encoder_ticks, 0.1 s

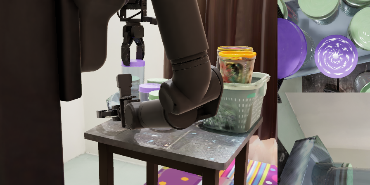R joints -11 -14 59 -81 -15 -3 -5, 398 169 37, 62 74 -26, 77 -64 0, 108. L joints -107 28 -120 -82 37 45 -60, 543 187 191, -1 0 -100, -100 -3 1, 89. Camera -621 -570 405, 82 52 -23, 53 -85 0
1925,1885,2719,1123,1876,2016,1985,108,831,2364,683,1113,2468,2561,1369,89

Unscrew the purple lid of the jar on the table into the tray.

1925,1885,2719,1123,1876,2016,1985,108,773,2429,684,1021,2389,2486,1305,70
